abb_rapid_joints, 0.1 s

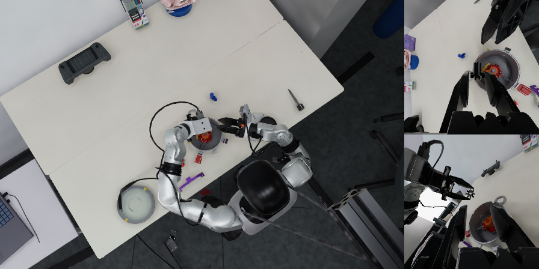R joints -12 -25 -7 -35 87 47 -11, 289 -47 170, 72 69 -6, 47 -55 -69, 38. L joints -92 53 -63 9 -31 19 -65, 331 16 182, 9 -62 -78, -92 25 -31, 25. Camera 76 163 1440, 17 -10 -98, -56 -83 -1
T_ROB_R: MoveAbsJ [-12.2,-25.3,-7.0,-35.4,87.2,47.1,-11.3], vmax, fine, tool0;
T_ROB_R: g_MoveTo 37.8;
T_ROB_L: MoveAbsJ [-91.6,52.6,-63.1,8.9,-31.2,19.3,-64.5], vmax, fine, tool0;
T_ROB_L: g_MoveTo 24.9;

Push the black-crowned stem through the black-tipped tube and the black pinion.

T_ROB_R: MoveAbsJ [-4.0,-31.1,-15.0,-39.5,90.7,48.8,-10.1], vmax, fine, tool0;
T_ROB_R: g_MoveTo 39.8;
T_ROB_L: MoveAbsJ [-92.1,52.2,-63.5,8.6,-30.6,19.0,-65.4], vmax, fine, tool0;
T_ROB_L: g_MoveTo 13.9;
